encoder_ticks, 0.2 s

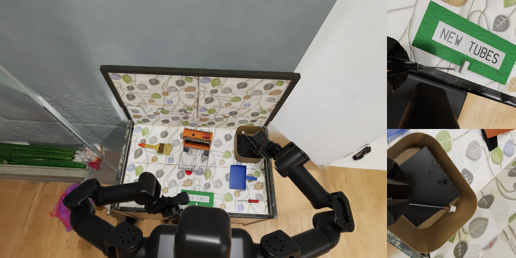R joints -53 -65 47 -114 -46 70 22, 519 -296 127, 45 22 -86, 72 -67 20, 21. L joints -55 63 -72 -147 103 74 34, 178 115 46, 0 -31 -95, -94 -31 10, 13. Camera 51 26 1262, 44 2 -90, 5 -100 0
1442,1312,2585,749,1528,2848,2304,21,1419,2764,1223,379,3225,2895,2437,13

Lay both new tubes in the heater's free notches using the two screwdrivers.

1437,1261,2599,694,1535,2831,2347,32,1415,2746,1216,390,3240,2894,2458,0
